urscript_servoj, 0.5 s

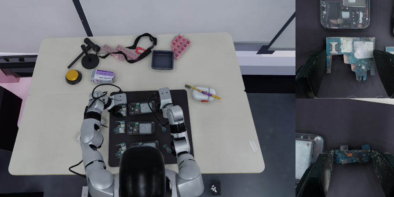R joints -49 -3 -5 9 23 85 -19, 374 -93 16, 55 11 -83, 16 -99 -2, 48. L joints -71 33 -49 63 -6 2 -79, 351 112 20, -5 -50 -87, -99 -5 9, 59. Camera -1 -19 989, 38 0 -92, -5 -100 -2
servoj([-0.8500, -0.0581, -0.0798, 0.1634, 0.4046, 1.4864, -0.3379]) # right
rq_move(106) # right
servoj([-1.2326, 0.5675, -0.8619, 1.0929, -0.1057, 0.0310, -1.3806]) # left
rq_move(70) # left

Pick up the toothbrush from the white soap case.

servoj([-0.8512, -0.0534, -0.0838, 0.1668, 0.4001, 1.4807, -0.3443]) # right
rq_move(74) # right
servoj([-1.2327, 0.5611, -0.8618, 1.1151, -0.1039, 0.0085, -1.3806]) # left
rq_move(23) # left
